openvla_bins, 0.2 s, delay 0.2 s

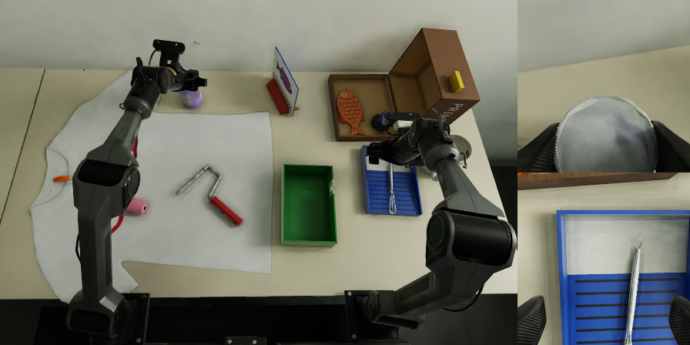R 347 -35 873, 4 20 98, 100 5 -5, 89. L -210 -268 934, 12 -29 95, 99 15 -8, 62. Camera 874, 3 -39 -92

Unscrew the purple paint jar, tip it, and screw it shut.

133 129 131 122 128 133 230 128 128 128 128 128 128 121
